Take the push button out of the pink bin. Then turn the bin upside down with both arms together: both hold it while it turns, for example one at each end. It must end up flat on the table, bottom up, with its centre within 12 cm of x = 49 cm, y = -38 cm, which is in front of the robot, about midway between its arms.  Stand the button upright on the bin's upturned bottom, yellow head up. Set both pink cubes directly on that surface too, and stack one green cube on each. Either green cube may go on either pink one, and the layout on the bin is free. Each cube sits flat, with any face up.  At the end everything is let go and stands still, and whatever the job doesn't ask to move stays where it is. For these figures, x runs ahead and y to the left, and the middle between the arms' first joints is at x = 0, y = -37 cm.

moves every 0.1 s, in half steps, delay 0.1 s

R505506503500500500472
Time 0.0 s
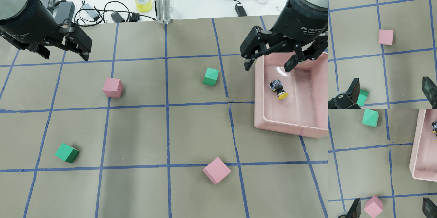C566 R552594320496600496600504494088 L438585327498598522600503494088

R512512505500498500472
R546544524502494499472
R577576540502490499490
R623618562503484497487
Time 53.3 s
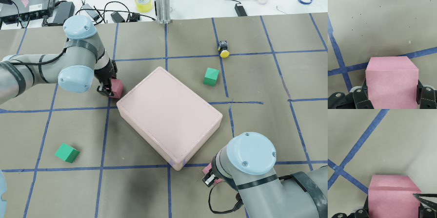C566 R532666271500600500424500435058 L438666353500600500517500598058

L498500501500500500460
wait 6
R502496499 L500494500
R502490499 L500488500
R502458499 L500456500
R502426499 L500424500
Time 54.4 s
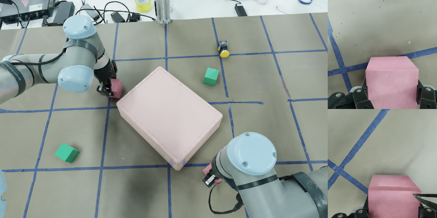C566 R533665271500600500424500435058 L438666353500600500517500598058

R497382505 L506376498500502500490
R492346509 L511340494500504500490
R464324529500498500490 L538318471500520500490
R438310551500496500490 L567304450500536500490
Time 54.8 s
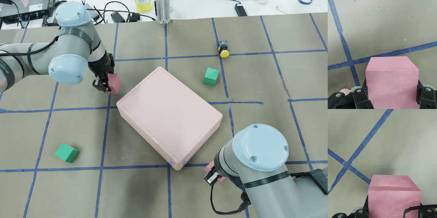C566 R532653272500600500424500435058 L438654352500600500518500598058

R398326581500492500490 L607322420500558500490
R367346606500490500490 L638342394500574500490
R352408619500488500490 L655404380500584500490
R346464624500488500490 L661458375500586500490
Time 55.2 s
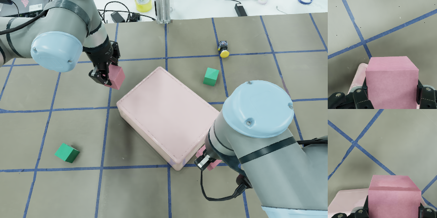C566 R522632281499600500426500433058 L449633344500600499538501592058

R369524605500490500490 L634518392500574500490
R394568585500492500490 L607562412500558500490
R428574557 L571566442502538499490
R455566534 L543558464502524499490
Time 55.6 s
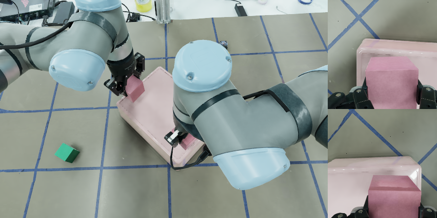C566 R506632294500600500429500429058 L466633331500600499565501576058

R477546519 L523540481500512500490
R489528509 L512524490500506500490
R495514504 L506512495
R498508501 L503504497
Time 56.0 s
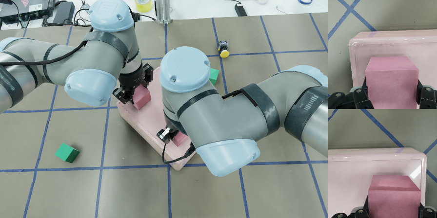C566 R502638297499600500430500429058 L470639328500600500570500571058

R500506500
hold
hold
hold
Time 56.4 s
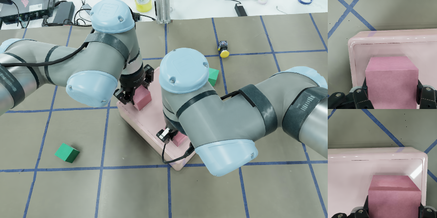C566 R501639297499600500430500429058 L470639328500600500570500571058

hold
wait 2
R500500500500500500529 L500502500500500500529
R500500500500500500529 L500502500500500500529
R500500500500500500529 L500502500500500500529
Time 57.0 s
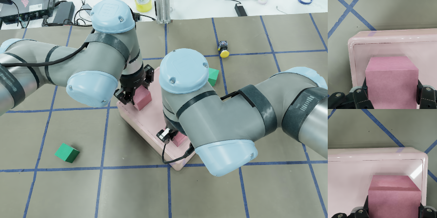C566 R501639297500600500430500429058 L470639328500600500571500571058

R500498500500500500529 L500500500500500500529
R501478502500500500523 L499478498500500500525
R503456503500500500508 L496458498500500500510
R512424527500496500500 L476424483500498500500
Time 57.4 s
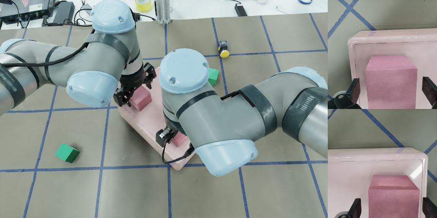C566 R502638297500600500430500429087 L470639328500600500571501571087

R523398551500492500500 L456398472500494500500
R548404596500482500500 L413402445500488500500
R567416632500476500500 L377416420500484500500
R585446666500468500493 L345444397500480500493
